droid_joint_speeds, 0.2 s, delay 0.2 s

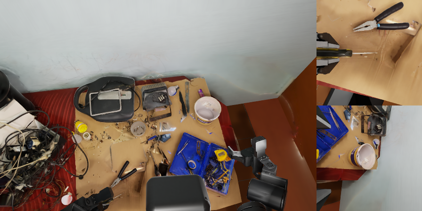R joints 23 -9 -26 -152 11 71 50, 355 -331 254, 79 22 -58, 26 -97 -1, 107. L joints 57 33 12 -132 -29 28 -58, 147 307 42, 14 -31 -94, -91 -42 0, 22. Camera 43 43 1292, 45 -2 -89, -4 -100 0

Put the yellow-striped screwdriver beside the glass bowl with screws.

[0.00, 0.00, 0.00, 0.00, 0.00, 0.00, 0.00, 0.00, -0.03, 0.01, -0.03, 0.03, -0.01, 0.01, 0.01, 0.97]
